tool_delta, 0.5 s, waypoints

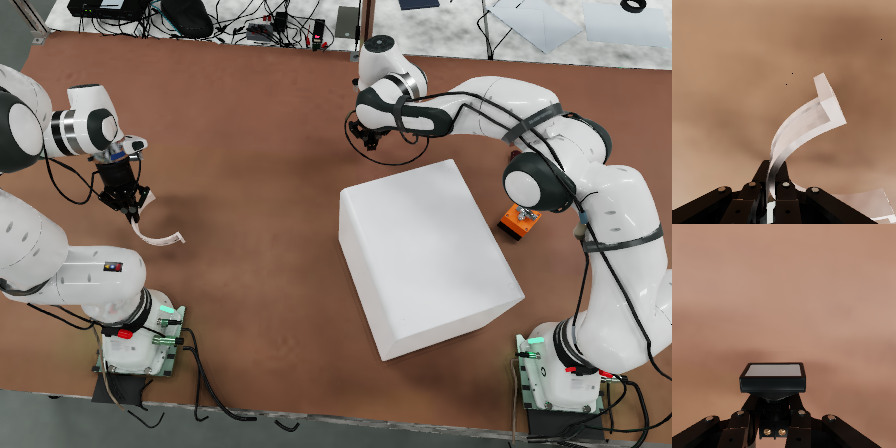R 111 1054 780, 2 100 0, 99 -2 13, 27. L -538 1052 522, 8 86 -51, 99 -1 13, 9. Camera 1134, 1 90 43, 100 -1 0

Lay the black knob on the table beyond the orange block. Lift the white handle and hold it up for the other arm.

R499496499502500500473 L492497499501502499491
